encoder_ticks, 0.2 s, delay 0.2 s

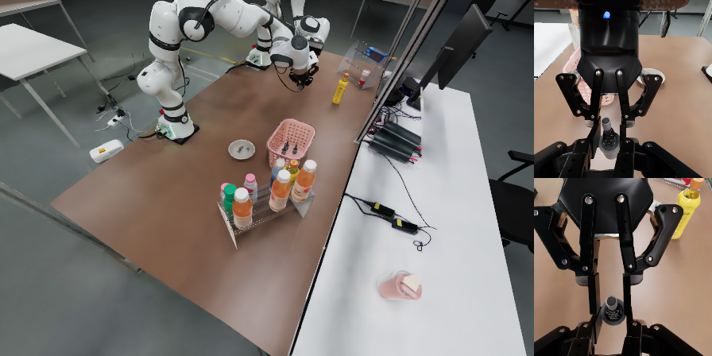R joints 8 27 31 -103 27 143 -78, 531 -23 248, -4 57 -82, 100 7 0, 32. L joints -26 21 -15 -108 -75 145 109, 529 -6 279, 6 -83 -56, -100 -8 1, 28. Camera 844 -1156 876, -22 55 -81, 88 46 7
2141,2352,2406,874,2361,3677,1156,32,1751,2291,1878,821,1191,3694,3287,28

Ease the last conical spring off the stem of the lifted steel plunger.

2141,2352,2405,874,2360,3676,1158,0,1749,2297,1878,828,1194,3695,3285,0
